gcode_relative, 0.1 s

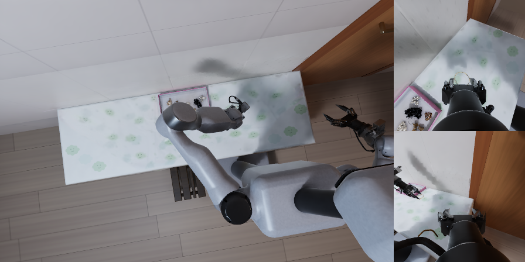R 288 -438 231, 71 33 -62, 40 -92 -3, 88. L 382 12 78, 23 -34 -91, -83 -55 0, 61. Camera 212 297 1284, 8 -2 -100, -17 -99 0

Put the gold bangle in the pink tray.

T2 G91 G1 X3.1 Y5.6 Z0.0 A0.0 B0.0 C1.0 S56.7
